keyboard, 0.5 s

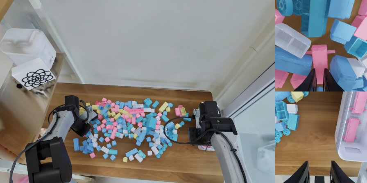R 242 779 184, 1 100 8, 100 0 -2, 29. L -288 892 260, 0 100 1, 79 1 -61, 12. Camera 924, -1 88 47, 100 2 0

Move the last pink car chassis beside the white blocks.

L> r1
